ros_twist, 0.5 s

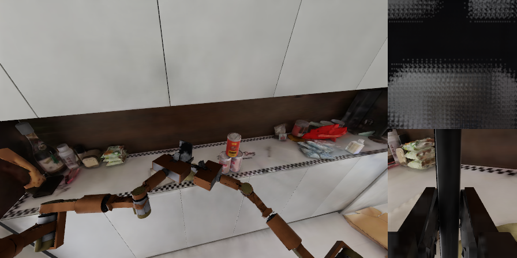R 601 35 97, 51 86 -4, 84 -50 -21, 8. L 624 60 143, 84 -50 -21, -51 -86 1, 76. Base. Camera 114 3 618, 86 1 -52, 0 -100 -2

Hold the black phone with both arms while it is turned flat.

right_twist: {linear: {x: 0.002, y: -0.002, z: -0.001}, angular: {x: 0.14, y: 0.26, z: 0.00}}
right_gripper: {position: 0.003}
left_twist: {linear: {x: 0.014, y: -0.010, z: -0.003}, angular: {x: 0.16, y: 0.28, z: 0.00}}
left_gripper: {position: 0.070}
cmd_vel: {linear: {x: 0.000, y: 0.000}, angular: {z: 0.000}}
